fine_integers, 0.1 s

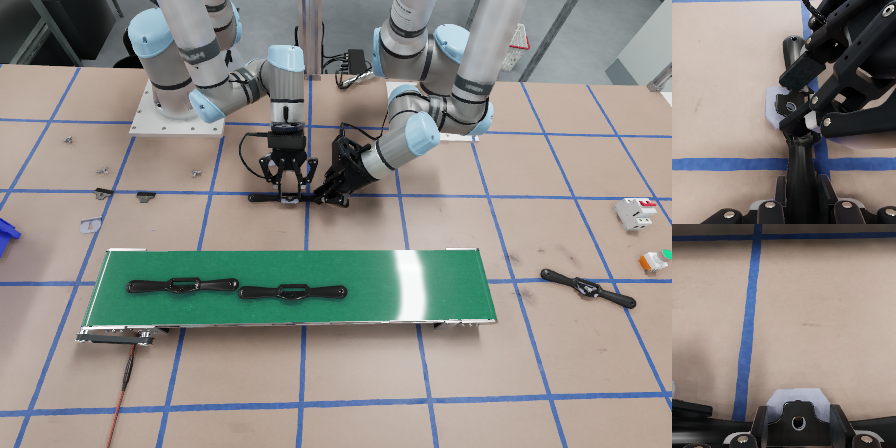R 332 -47 26, 60 0 -80, -1 -100 0, 43. L 330 26 19, -1 -67 -74, -100 1 0, 24. Camera 808 13 706, -50 7 -86, 3 100 6
33203,-4682,2550,-29764,163,-10015,4335,32994,2572,1876,17832,-18004,6880,2449

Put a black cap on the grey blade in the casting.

33207,-4683,2554,-29756,162,-10020,862,32989,2573,1879,17854,-17984,6871,26
